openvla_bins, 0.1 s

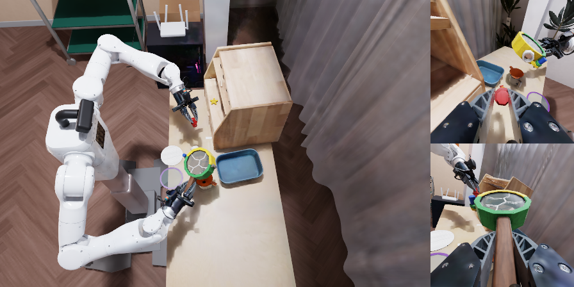R -107 186 1261, 51 -67 53, 84 25 -48, 24. L -111 -119 1391, 45 89 12, -81 46 -37, 20. Camera 1431, 1 -46 -89

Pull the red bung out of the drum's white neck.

128 133 126 120 146 123 0 129 133 142 138 123 128 0
